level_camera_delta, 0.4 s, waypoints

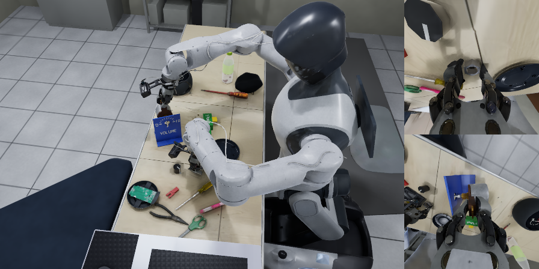R -172 939 979, -30 95 -8, -27 0 96, 15. L -8 1104 748, 3 100 2, 43 -3 90, 35. Camera 1122, 1 76 65, 100 -1 0

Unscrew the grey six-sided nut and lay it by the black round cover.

R500500500500500500485 L499500500499500501517
